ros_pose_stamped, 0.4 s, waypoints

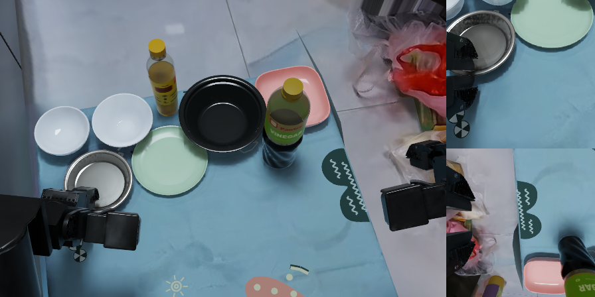R 415 -328 132, 47 -2 -88, 88 1 47, 28. L 509 195 27, 36 -14 -92, -87 31 -39, 7. Camera 167 39 921, 41 -9 -91, -22 -97 0
right_pose: {position: {x: 0.4147, y: -0.3283, z: 0.1317}, orientation: {x: 0.686, y: 0.687, z: 0.164, w: 0.177}}
right_gripper: {position: 0.0279}
left_pose: {position: {x: 0.5094, y: 0.1954, z: 0.0265}, orientation: {x: -0.565, y: 0.801, z: -0.163, w: 0.109}}
left_gripper: {position: 0.0072}

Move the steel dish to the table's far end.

right_gripper: {position: 0.0280}
left_pose: {position: {x: 0.5186, y: 0.1942, z: 0.0238}, orientation: {x: -0.564, y: 0.802, z: -0.164, w: 0.110}}
left_gripper: {position: 0.0000}
